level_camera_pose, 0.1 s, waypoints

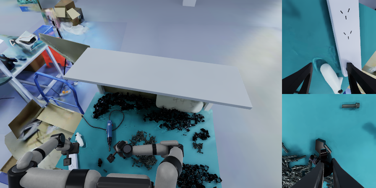R -128 1079 336, 1 100 -2, -72 2 69, 13. L -470 1040 331, -3 100 2, -99 -3 -15, 54. Camera 1155, 1 76 65, 100 -1 0
R468770334501600498428502569013 L383760333497600502401497485054

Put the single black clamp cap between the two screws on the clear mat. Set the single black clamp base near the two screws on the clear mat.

R444776323499600500430499571000 L381761332500600499401500486054
